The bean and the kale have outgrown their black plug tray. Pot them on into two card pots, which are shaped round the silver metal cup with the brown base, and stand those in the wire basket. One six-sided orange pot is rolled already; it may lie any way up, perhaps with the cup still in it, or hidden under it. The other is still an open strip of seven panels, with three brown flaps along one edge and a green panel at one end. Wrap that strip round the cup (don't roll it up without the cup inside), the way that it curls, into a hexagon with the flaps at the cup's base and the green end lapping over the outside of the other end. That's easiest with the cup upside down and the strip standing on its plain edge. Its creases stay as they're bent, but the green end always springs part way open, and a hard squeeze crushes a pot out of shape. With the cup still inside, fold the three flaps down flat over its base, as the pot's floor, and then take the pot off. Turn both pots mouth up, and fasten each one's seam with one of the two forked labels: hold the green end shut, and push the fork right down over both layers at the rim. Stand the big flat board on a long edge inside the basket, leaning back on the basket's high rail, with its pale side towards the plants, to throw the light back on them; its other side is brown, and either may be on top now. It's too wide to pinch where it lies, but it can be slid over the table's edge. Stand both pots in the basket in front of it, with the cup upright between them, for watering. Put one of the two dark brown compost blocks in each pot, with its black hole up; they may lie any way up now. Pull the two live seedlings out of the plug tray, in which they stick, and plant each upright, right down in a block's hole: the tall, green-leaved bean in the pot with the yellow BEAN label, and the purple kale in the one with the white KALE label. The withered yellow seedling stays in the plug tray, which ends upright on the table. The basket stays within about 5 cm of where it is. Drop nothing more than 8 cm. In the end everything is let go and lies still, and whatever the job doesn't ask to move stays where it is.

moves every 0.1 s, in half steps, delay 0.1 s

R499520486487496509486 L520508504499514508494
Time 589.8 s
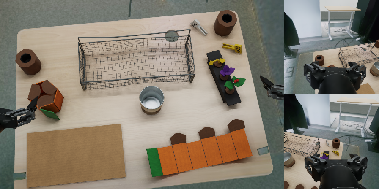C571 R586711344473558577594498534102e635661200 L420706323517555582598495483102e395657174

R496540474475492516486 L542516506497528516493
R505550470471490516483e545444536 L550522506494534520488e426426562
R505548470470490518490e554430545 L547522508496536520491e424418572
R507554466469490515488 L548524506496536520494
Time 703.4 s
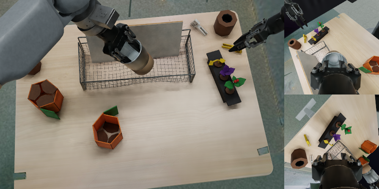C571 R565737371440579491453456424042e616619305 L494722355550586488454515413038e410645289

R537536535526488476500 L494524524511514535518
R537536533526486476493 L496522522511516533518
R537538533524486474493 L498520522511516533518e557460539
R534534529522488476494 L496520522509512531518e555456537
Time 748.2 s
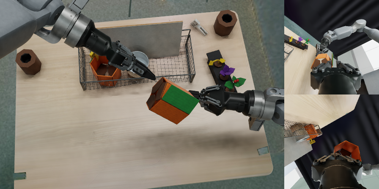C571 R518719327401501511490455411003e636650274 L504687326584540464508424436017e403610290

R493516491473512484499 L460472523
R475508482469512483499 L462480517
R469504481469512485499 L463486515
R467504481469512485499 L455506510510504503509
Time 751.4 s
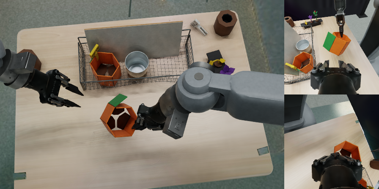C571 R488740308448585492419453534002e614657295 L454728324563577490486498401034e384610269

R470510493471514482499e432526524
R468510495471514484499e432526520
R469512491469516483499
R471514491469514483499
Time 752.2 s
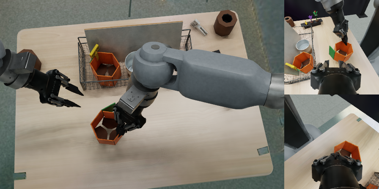C571 R478745303465587466421492561002e588664304 L454728325563577490486498401034e384610269

R494518496494502497499e485490511
R498516502
R498514502496502498499
R496516500
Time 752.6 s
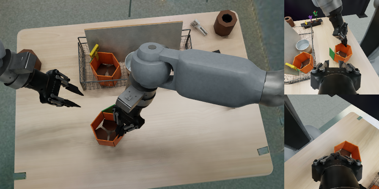C571 R477749302466586463422495562003e586663305 L454728325563577490486498401034e384610269

R496516498496502498499
R498512496
R498506498e493492507
Re495490508
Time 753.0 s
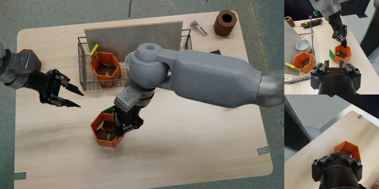C571 R477751302466586462422497563003e585664305 L454728325563577490486498401034e384610269

hold
hold
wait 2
R500506500500498498499
R498512500
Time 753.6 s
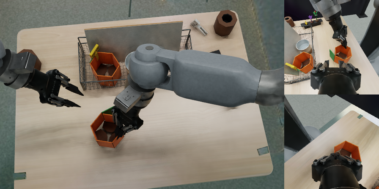C571 R477752302466586462422497563003e584663305 L454728325563577490486498401034e384610269

R498514500
R500516500500498498499
R500516498
R500510496500500498525
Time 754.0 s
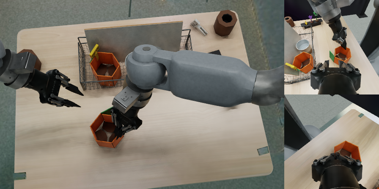C571 R476754302468587462422498562003e582664306 L454728325563577490486498401034e384610269

R502506498500500498525
R500502498500500500520
R500502498500500500506
hold
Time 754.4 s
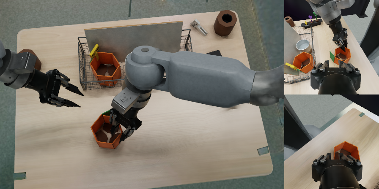C571 R476755302468587462421499562026e582664306 L454728325563577490486498401034e384610269

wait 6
R507472509 L514512497
R513444517 L527524494
R514426527 L533532489
R506450519 L523520490
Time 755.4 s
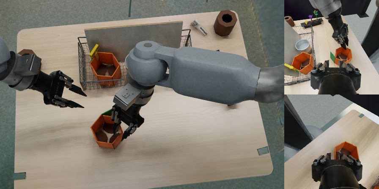C571 R478749303469587461421499562026e584661306 L457731325563577491487499401034e385611271

R514460527498510500500 L521522492
R525454536496520498500e531462511 L525528494500496500500
R532444553498522496500e539452511 L529536490
R521464536500512498500 L519522492
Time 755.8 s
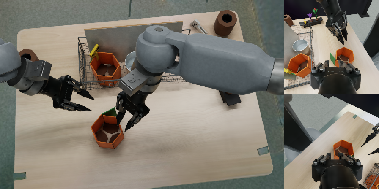C571 R481741308466586462426501567026e588657308 L461736324563577491488499401034e387614273

R521470532500514498500 L510508495
R529466541498520496500
R535456557500524496500e536460503
R521472538500514498500e524464506
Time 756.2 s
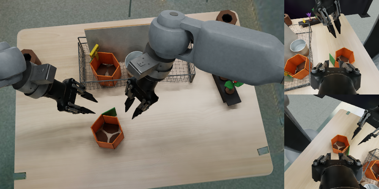C571 R488733317464587466437504577026e595651308 L463738323564577491488499401034e388615274

R527478538502514498500
R532478545500522496500
R541472560501526494500
R539472562503526494500
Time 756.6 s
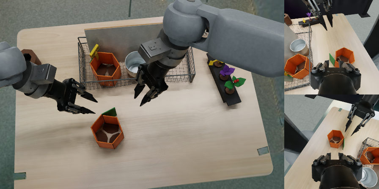C571 R493729324462588471446505584026e600646308 L463739323563577491488499401034e388615274

R543476562504526494500
R541480560504526496500e531466495
R541482558504526496500e528466496
R549486560505526492500
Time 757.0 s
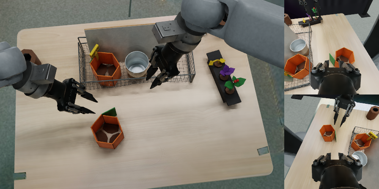C571 R502725337461590480464505593026e606641307 L463739323563577491488499401034e388615274

R545488556504526494500
R543490558504526494500
R547490558504526494500
R545490558506524495500
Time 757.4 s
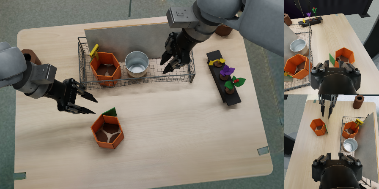C571 R510724347462592489480504598026e610638305 L463739323563577491488499401034e388615274

R547494556506524495500
R549496556506526495500
R549496556506526495500e519480494
R550500552506526497500e516444503
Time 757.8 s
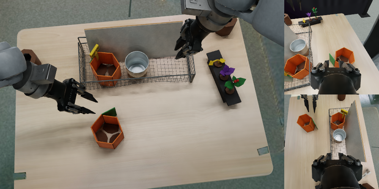C571 R521723359466594501500499600026e614636303 L463739323563577491488499401034e388615274

R558502555506526495500
R564504554507524491500
R562506551507524491500
R562508551507524491500
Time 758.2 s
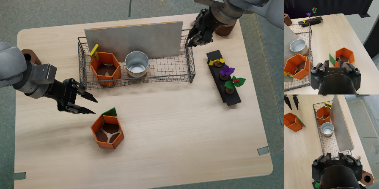C571 R531724370469595510518495598026e616625304 L463739323563577491488499401034e388615274

R562510549507524493500
R558514551507526493500
R556520551507528493500e483464511
R548518548507524493500
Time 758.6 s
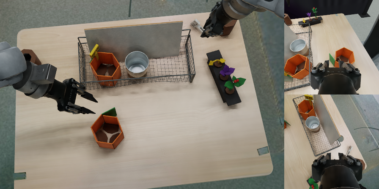C571 R543727379477595519535490593026e616618305 L463739323563577491488499401034e388615274

R532526551507520493500
R518538554504520494500
R512542543502516496500
R502544544502516496500
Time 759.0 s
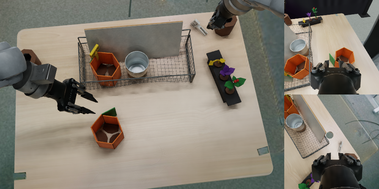C571 R549733389484595526548484586026e610617308 L463739323563577491488499401034e388615274

R492550547502516496500e439520531
R482552547502514496500e431520532
R493536534502510496500
R495528530502508498500
